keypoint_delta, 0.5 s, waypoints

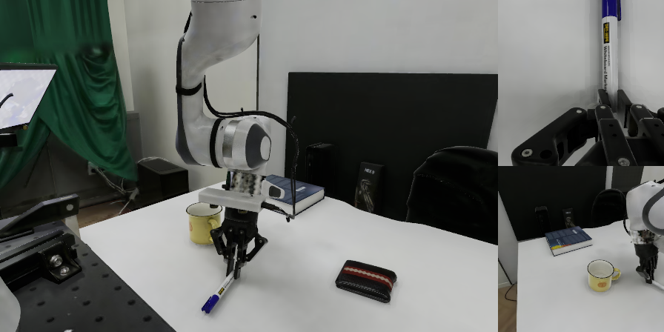R -34 423 610, -14 93 -34, -92 0 38, 15. Camera 441, 0 28 96, 100 0 0

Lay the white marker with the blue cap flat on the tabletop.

R500496500526500490476500511
